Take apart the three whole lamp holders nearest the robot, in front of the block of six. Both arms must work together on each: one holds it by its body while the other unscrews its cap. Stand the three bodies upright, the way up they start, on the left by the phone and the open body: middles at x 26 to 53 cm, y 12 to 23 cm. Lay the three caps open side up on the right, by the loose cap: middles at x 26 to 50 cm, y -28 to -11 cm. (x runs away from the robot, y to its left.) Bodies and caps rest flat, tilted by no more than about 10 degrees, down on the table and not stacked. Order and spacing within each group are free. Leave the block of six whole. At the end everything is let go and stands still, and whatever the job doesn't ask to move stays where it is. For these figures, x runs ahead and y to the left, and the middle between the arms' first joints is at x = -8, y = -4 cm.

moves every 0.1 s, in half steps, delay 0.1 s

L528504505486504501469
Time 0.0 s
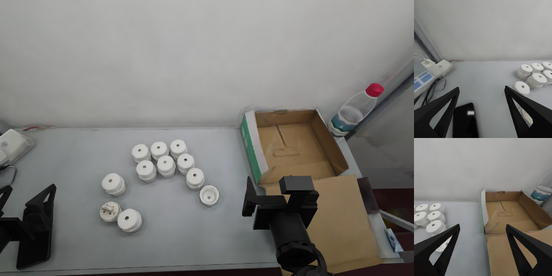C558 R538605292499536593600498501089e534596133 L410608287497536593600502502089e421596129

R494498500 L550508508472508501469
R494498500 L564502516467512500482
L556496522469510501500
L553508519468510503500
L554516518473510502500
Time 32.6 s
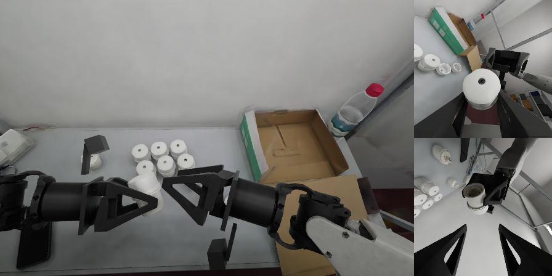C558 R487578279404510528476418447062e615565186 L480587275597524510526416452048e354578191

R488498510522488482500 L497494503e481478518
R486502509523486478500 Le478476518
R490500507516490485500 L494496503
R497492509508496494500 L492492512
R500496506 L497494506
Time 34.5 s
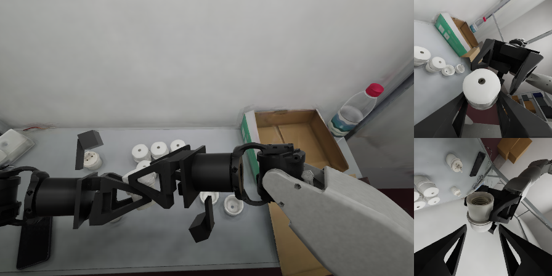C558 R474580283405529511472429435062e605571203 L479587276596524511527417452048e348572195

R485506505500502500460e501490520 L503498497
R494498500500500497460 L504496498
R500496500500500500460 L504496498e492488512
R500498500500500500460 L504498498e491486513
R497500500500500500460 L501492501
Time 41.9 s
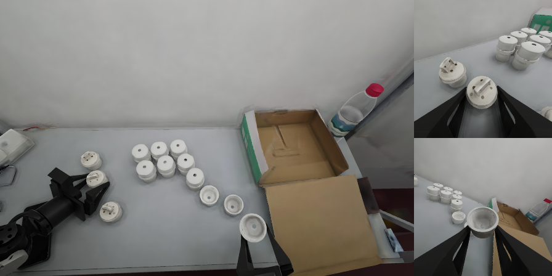C558 R528612268489514598593466515046e605567142 L430638303543542580588500452057e347573176

R497570509473522526490 L477460460
R496566502477516522490 L483442465496496502500
R494550503482510519490 L492434482492490503500
R499542507485510516490e461524489 L508426488490490502500e490488485
R502524507492508509490e468520490 L515446492496496499500e500498489
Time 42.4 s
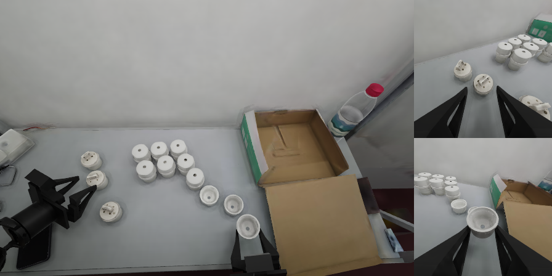C558 R528627269497533594599486507046e594575136 L427624298538546580591500458057e343569173

R497526503491506513490 L536478490492490500500
R496538499485506519490 L559500486485484502500
R499544499482508519490 L582484494487484499500
R500534503490504510490 L595472501490486496500
R497524503 L584484507490484499500
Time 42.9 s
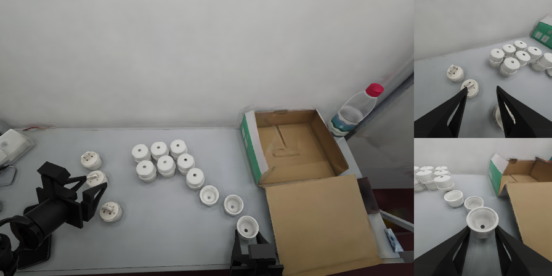C558 R528635269497543590600500503046e589578135 L440621295526555579595498470057e352578173

R500524503 L582490505490484499500
R500516503 L560492503493490499500e575554501
R497508503 L561494502491490497500e588556497
R493506502 L564496502490484499500
R493506502 L581500498486482501500
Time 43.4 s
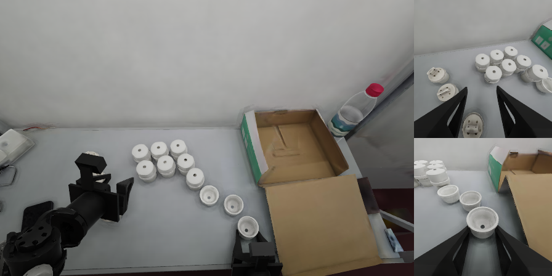C558 R529639270498543590600499503046e588579136 L453618297514561578599499484057e372592175

R497506500 L571498497490490496500e610550493
R499502501503502500514 L569498502490488499500e624548487
R497502503501500501514e490504496 L568496503489482500500
R496502502500500500512 L585504497486482501500e662540490
R496502499 L573502497489488498500e641530481
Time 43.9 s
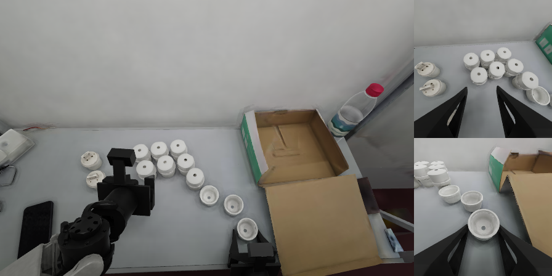C558 R528639270497542591600500503058e587580135 L468619296505568573600498495057e398602174

R498500496 L576500497487484499500e667522472
R498500496e500500497 L552502497490488499500e613512484
R498502496 L538502497493494499500e569506493
R500502497 L520500499
L497504500
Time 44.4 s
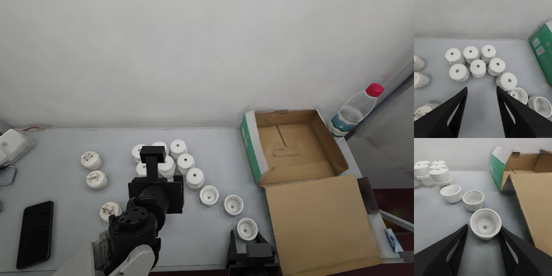C558 R528639270497542591600500503058e586580135 L479618296502572570600496501057e418606171

L490504502
L494502500
L496502499
L496502499
L496504499
L496504499
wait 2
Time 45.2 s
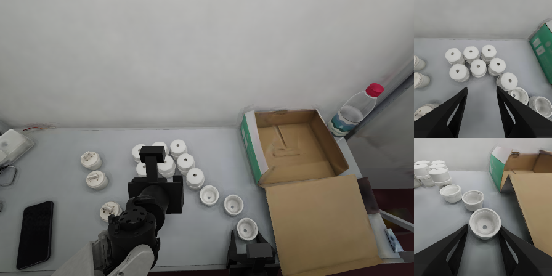C558 R528639270498542591600499503058e586580135 L478619296501572570600497501057e417606171

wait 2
R499500499 L524496501504510501500
R498498496 L550494500510522501500
R499482483 L557496501510526501500e495500509
R498470473 L536494509509518503500e507500504
R496466472 L526496508507510501500
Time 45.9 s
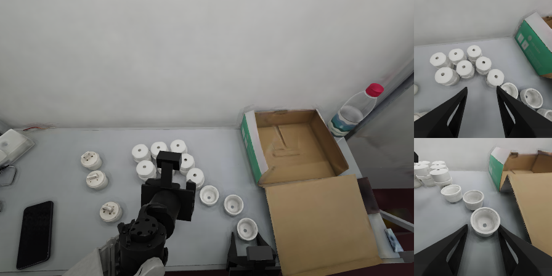C558 R527637266498543590600500502058e587579133 L485618296509567574599501488057e415605173

R502474480 L532500497503510497500
R505486491 L524504501501506499500
R501494499 L513504507
L513506507e527502492
L516506504e533502487
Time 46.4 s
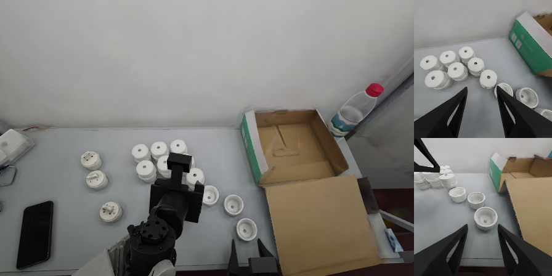C558 R527634264498543590600500503058e589576131 L490620296513566574598501482057e416605173

L524506498
Re503500503 L518506495e502500507
L514504499
L511504502
L505500507
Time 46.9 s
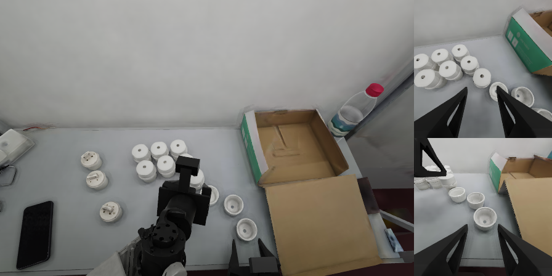C558 R528634264498543590600499503058e589576131 L495622294514567573598499482057e419606172

L503496506
L503494506
L502496504
L500496503
hold
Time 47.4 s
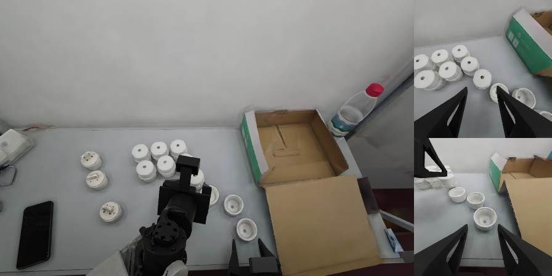C558 R528634264498543590600499503058e589576131 L495622295514567573598499482057e419606174

hold
L503512517
L505526532
L506530538
L505522532
L507512522e520500508
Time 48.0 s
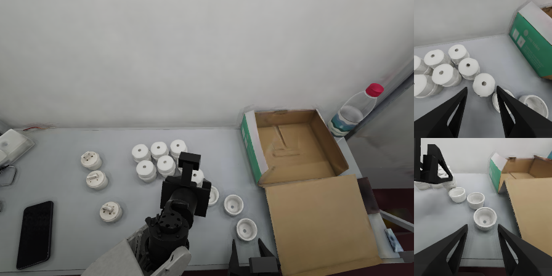C558 R528634264498543590600499503058e589576131 L495627300513567573598500482057e420606177

L505508515e520500499
L506504505500500500460
L506506497499500499460
L503504497499500499460
L503506497500500500460
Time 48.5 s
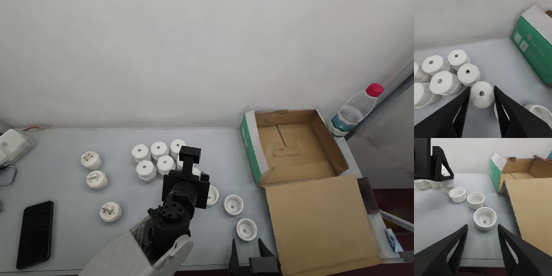C558 R528634264498543590600499503058e589576131 L495627304513566574598501483047e420605178

L491500486500514500460
L478496477497526500490
L455502469497530503490
L439504471502526504490
L450506478502528504490
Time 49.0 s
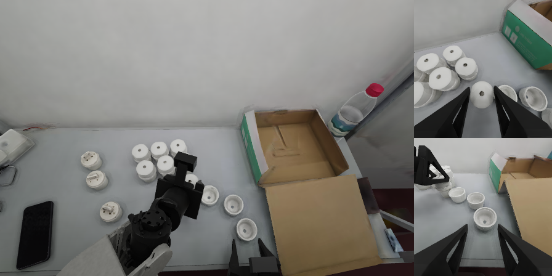C558 R528634264498543590600499503058e589576131 L491627298527566570593499465047e407604179

L462514479500528503490e385470533
L478512491500516503490e423476533
L483512501500506503490
L489512503500500503515
L498510496499500501515
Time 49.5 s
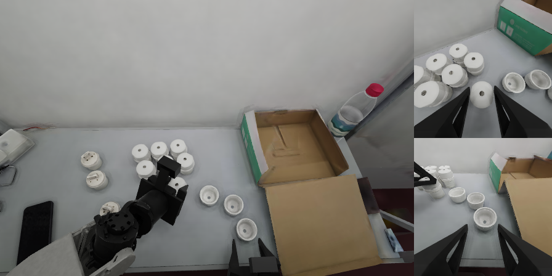C558 R528634264498543590600499503058e589576131 L486627296536565567588500453048e390600183

L500510494497500500513
L501504496
L503504494
L503504494
L501504496
L501508496
L500512494
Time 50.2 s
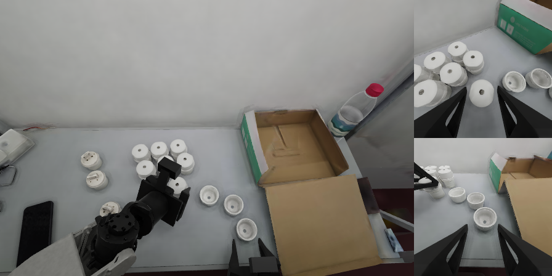C558 R528634264498543590600499503058e589576131 L486629296535566567588500453060e389600183

L497518492510502495500e469490498
L494520489519502491500e457486487
L485528486522500491500
L478530491522498491500
L488528486521500489500
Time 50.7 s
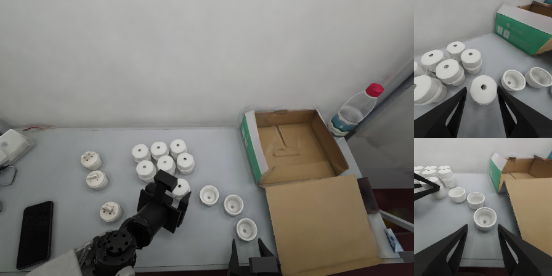C558 R528634264498543590600499503058e589576131 L485632295540550576589500453060e384598180

L492526482517502491500
L491522486511500494500
L497514497506500497500
L503510508
L506504511
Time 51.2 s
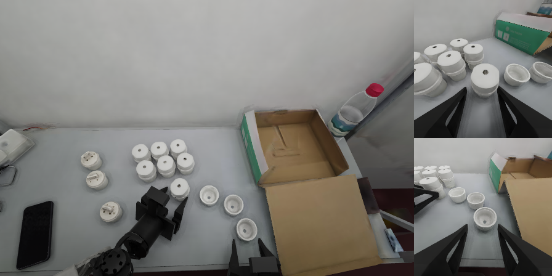C558 R528634264498543590600499503058e589576131 L484637292542542580588500453060e382597176

L507502510
L509496511
L507496507
L504498504
L503498503
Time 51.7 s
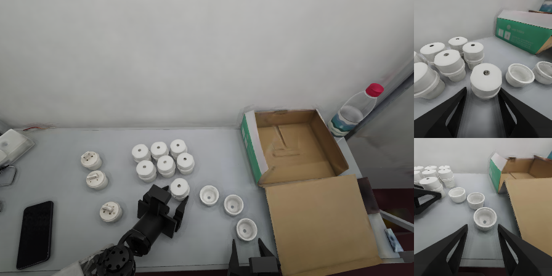C558 R528634264498543590600499503058e590575130 L485637294543542580588500453060e383598177

L503498503
L503496503
L503496503
L501496501
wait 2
R500472492 L507502504
R501442484 L514504508
R501434482 L517504508
R502438489507494493505 L513500507
R503436497515488484505 L507500507
R506446503515488484500 L503500506
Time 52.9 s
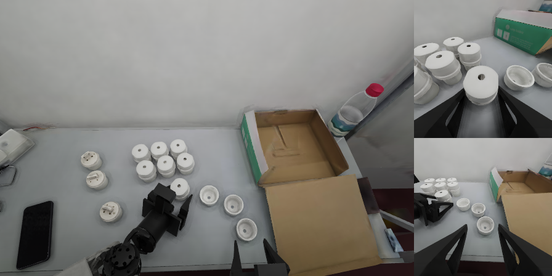C558 R527618262496537593600494507061e595570130 L487638295543542580588500453060e385598178

R506442505518486481500 L502500504500500500460
R505434507520484478500 L501498501500500500460
R503456503514488485500 L501500501500500500460
R504464504516488485500 L501500501500500500460
R504464504522486479500 L501498501500500500460
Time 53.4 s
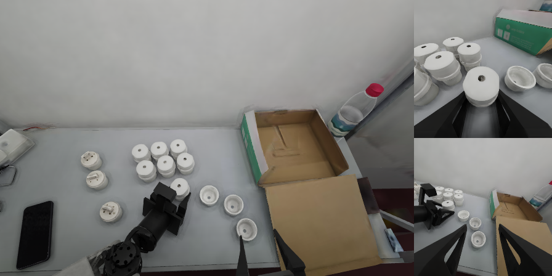C558 R528604264489523597596478516062e605562135 L487638295543542580588500453048e385599179

R504462504523482475500
R504464504523482475500e552460540
R504466504524482474500e548460542 L501480501
R505468507524480474500 L501464501
R503474506523482475500 L500444497
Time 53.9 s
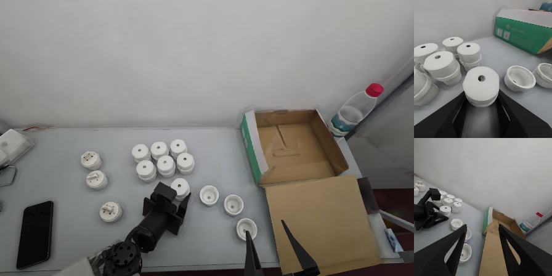C558 R528594265477505597585453523062e615555141 L488637295543543579588500452048e385598179

R504478504522484477500 L497424497
R504486504515490484500 L493440499
R506486505515490484500 L493446493494506492490
R504484504518488481500 L494438486484514485490
R504488504515490484500 L487446491485512486490
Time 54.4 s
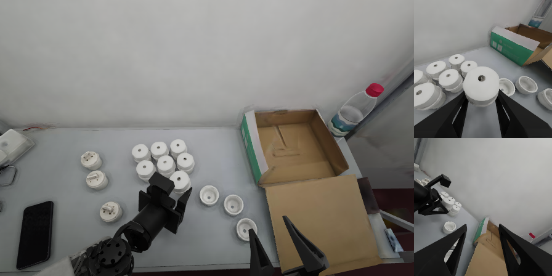C558 R528589266465495594573435523062e621548148 L488622293549545575585492449048e382597179

R506488505516488482500 L487438488487512485490e480492489
R503484506522484479500 L488438478481516479490e480492487
R503488506515490484500 L492454479487510485490
R506488508515490484500 L492456473485512486490
R503486506520486478500 L489450465478516482490
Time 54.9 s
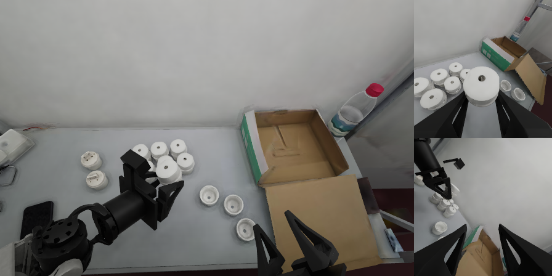C558 R528585267454487588560422520062e625543154 L487607290564546562577472442048e376595178

R503492506515490484500 L484462479487510488490
R505490510515490484500 L485460481488510486490
R500486508522486479500 L490456466478518480490
R493486510524482474500e508492518 L486458468475520477490
R489486517526484472500e503500517 L484460477478518477490e453470519
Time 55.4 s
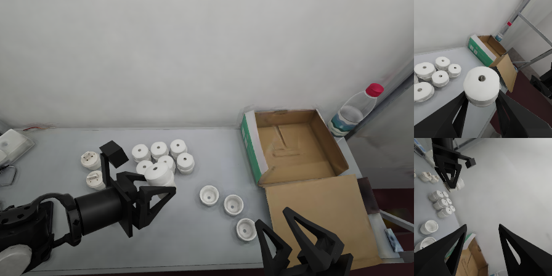C558 R528582268440482578541410511062e628540159 L483595283579542544561449440048e370591179

R472486518526484475500 L486470479477518478490e449466526
R458488519523484475500 L484472482478518480490
R447486525525484476500 L481472491478516480490
R442480528527484476500 L488478489477518478490e459468533
R437482529525486476500 L492486488477518478490e453460541
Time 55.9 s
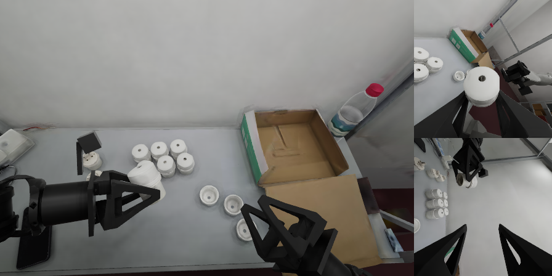C558 R517579272425482564518402494062e626545164 L483587277593530521536424446048e362586183

R458486521516492485500 L485494502488510492490
R457484520518490487500 L482494511490508490490
R466494510512492490500 L496494496490508490490e473472526
R455490519516490485500 L500496497494504495490e466466528
R441492519520486478500 L490500507
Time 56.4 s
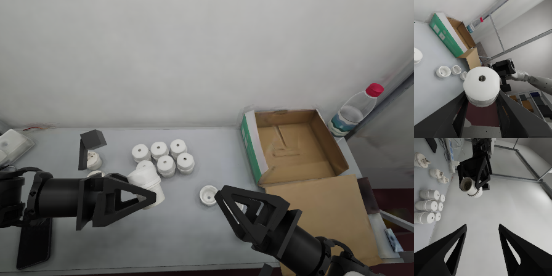C558 R506577275417486554505402482062e622555170 L482588274597523509525415453048e356580189

R436488525526484475500 L488490513
R443484523526484478500 L497496503e481478515
R468490517515492487500 Le478476518
R476494514514490485500 L494498503
R472502507519486477500 L490492510
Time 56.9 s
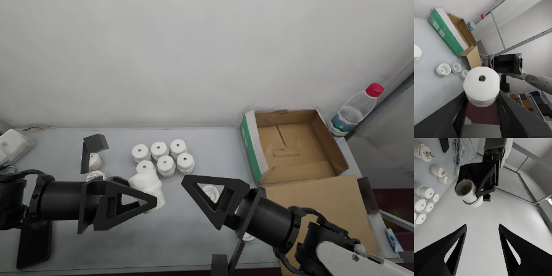C558 R494576278409494541490407465062e617562178 L481587275597524510525416452048e351575193

R481500509515490484500 L496494504
R483494512515492487500 Le485482513
R482504508518488481500 Le484478515
R485500508514490485500 L495496506
R488498510512492487500 L495494509
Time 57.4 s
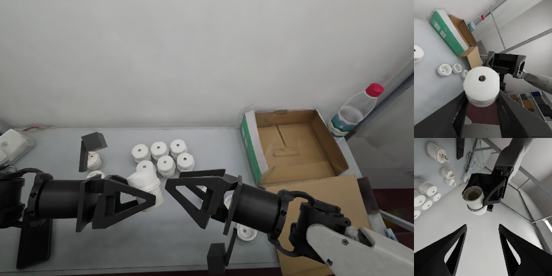C558 R489576280405503532480416450062e616563185 L480587276597524510526416452048e349573195

R486504506513490483500 L499496501
R485506505515490481500
R488502508518488481500 Le489484509
R487506505520486478500 Le486482512
R490504505515490484500 L496496504
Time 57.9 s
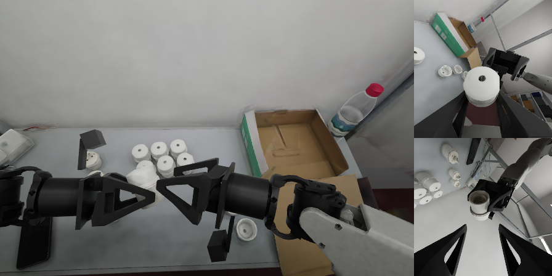C558 R486578280404517523472428436062e616563190 L481587275597524510525416452048e348572196

R496498504505496494500 L493494507
L497496503
L499496501
hold
hold
L497498503
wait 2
R478504507
R457508514
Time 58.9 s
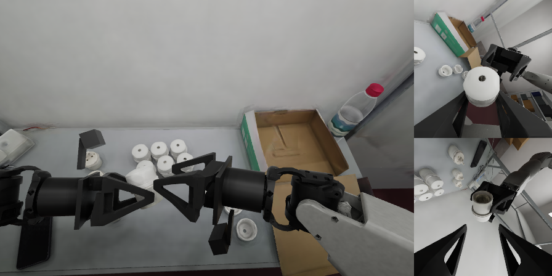C558 R484578281404519522471431434062e614564194 L480586276597523510525416452048e347571197

R445504518
R450496516500498500500
R472494512
R481496509
R483502506 L503498497e493490507
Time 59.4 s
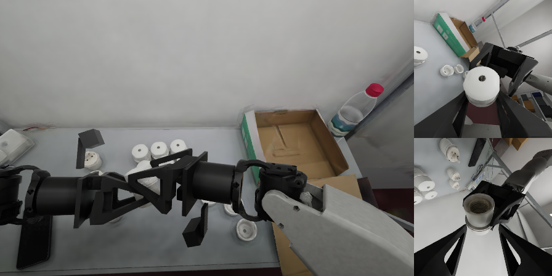C558 R474579283404519521472430434062e606572198 L480587276597524511526416452048e347570197

R489506506500502500460 Le492488509
R492504500500500500460 L500494503
R496498499500500500460 L499496501
R497500497500500500460
R497500497500498500460
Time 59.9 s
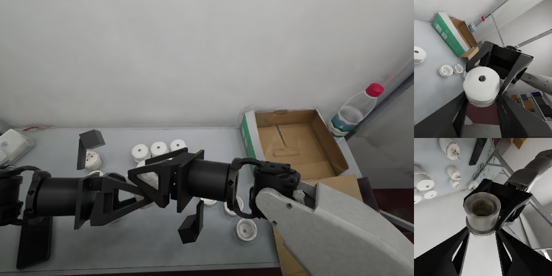C558 R473580285404519522471430434047e605573199 L480587276597524510526416452048e346569198

R497500497500498500460
R497500497495490512490 L500498500507508490490
R498500496488482522490 L501496499513516477490
R497504500485480525490 L503498500513520471490
R499506504487482523490 L503500503512518473490
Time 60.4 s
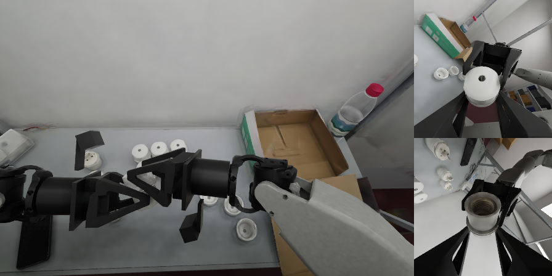C558 R473579284401508510487424437047e603574200 L480586275599510501509418444048e348570199

R500504506488482525490 L503502506513518474490
R499502504487482526490 L503502506513518474490
R499502507487482526490 L503500506513518474490
R499502507488482525490 L504500504512520473490
R496502507488482525490 L506502503513520471490
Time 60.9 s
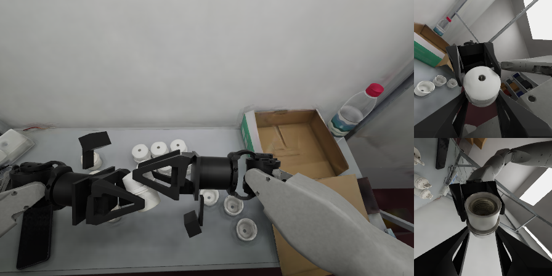C558 R473579283402483493518417447047e597579205 L479585274598486483478426436048e354574204

R497500509488482525490 L506502503515518473490
R496498513491486519490 L508504500511514480490
R495494514492490514490 L508506497506512484490
R494490516496496507490e493494529 L508510494504506493490
R492488514e502488527 L511512488
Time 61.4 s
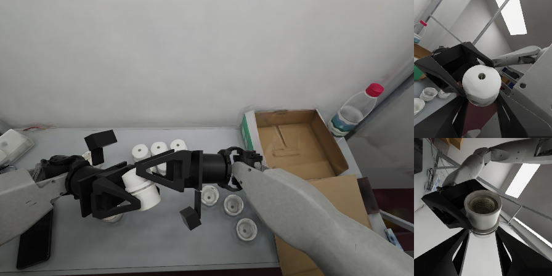C558 R472578285408465484538417458047e591582210 L479585274591471469458438434048e361578209

R493492513 L510512490
R496490510 L509512487
R496490510 L509514487
R496492510 L508514486
R497492509 L505512488
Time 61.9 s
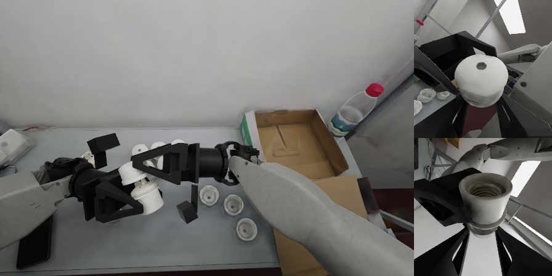C558 R471577287407467484536417457047e590580213 L481587272591472470458439433048e362579209

R500494506e505492513 L504508493e507510490
R502496504e505492510 L504508496
R502498504 L505508494
R504498504 L504506496
R504498504 L504506496
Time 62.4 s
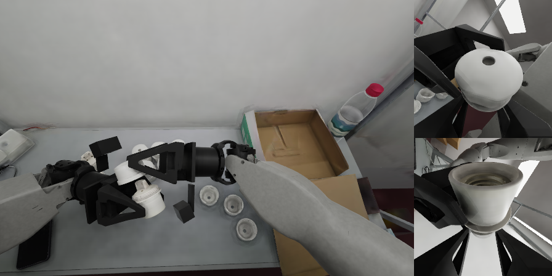C558 R470577287407467484537417458047e591580214 L481588271591472470459438433048e361579207

R504498504 L504506496
R503498503 L501506496
R503498503 L501506496
R503498503 L501506496
R502498504 L503506497
R502498504 L503504497
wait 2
L501504499
L501504499
hold
R521492522486508503490 L480518501500486508490
R540486542472514504490 L460532501502474518490
R541492530465516506490 L454536493504470523490
R527504506465516506490 L463534496502468524490
R514508485465516508490 L488524495504470523490
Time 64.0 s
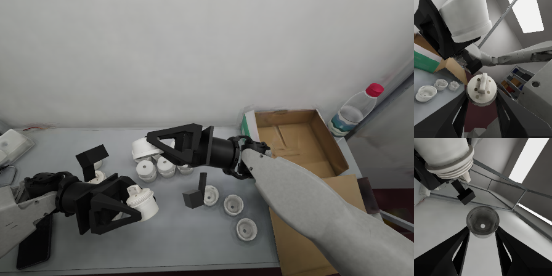C558 R478573296408462504536411471047e593580208 L476594273599487490484436425048e355577199

R505514477463516507490 L507514487504472520490
R505512474465516508490 L519512491505472518490
R508508474465516508490 L527512492504472520490
R515510478465518508490 L507512495505470521490e491500454
R516512474468516508490 L484508494506470520490e481490450
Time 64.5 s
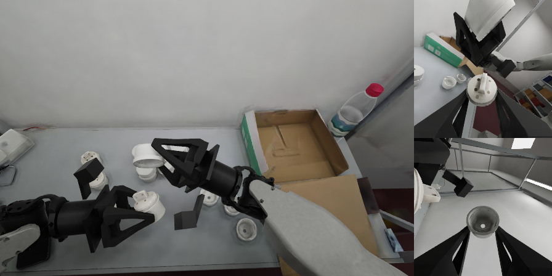C558 R480575292413461531540408494047e598580195 L480597273598506517517439422048e349574189

R517520470465516508490 L467514491504470520490
R519522468465518508490 L464520489504472523490
R521524465466518510490 L464518489504472523490
R520528464466516510490 L460512493505470521490
R520532464464516510490 L456516489504470520490
